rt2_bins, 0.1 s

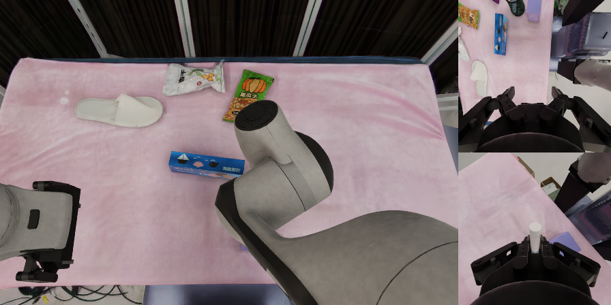R 415 -160 139, -24 -30 -92, -78 62 0, 19. L 335 251 323, 3 -2 -100, -100 -2 -3, 85. Camera 278 -24 849, 35 1 -93, -1 -100 -1

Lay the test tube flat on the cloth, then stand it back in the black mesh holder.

0 128 128 128 128 128 128 79 128 128 128 128 128 128 0
